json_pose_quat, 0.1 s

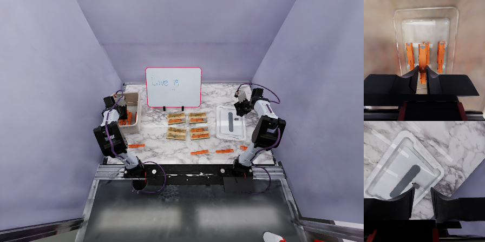R 396 -383 96, 49 21 -85, 57 -81 13, 48. L 370 446 84, 59 5 -81, 5 -100 -3, 22. Camera -169 40 957, 49 0 -87, -1 -100 0
{"right": {"position": [0.396, -0.383, 0.096], "rotation": [0.024, -0.910, -0.308, -0.276], "gripper": 0.048}, "left": {"position": [0.370, 0.446, 0.084], "rotation": [0.021, -0.950, -0.017, -0.310], "gripper": 0.022}}

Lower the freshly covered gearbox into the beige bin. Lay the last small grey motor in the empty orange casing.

{"right": {"position": [0.380, -0.371, 0.088], "rotation": [0.087, -0.819, -0.530, -0.200], "gripper": 0.049}, "left": {"position": [0.381, 0.463, 0.049], "rotation": [0.046, -0.943, -0.023, -0.329], "gripper": 0.000}}
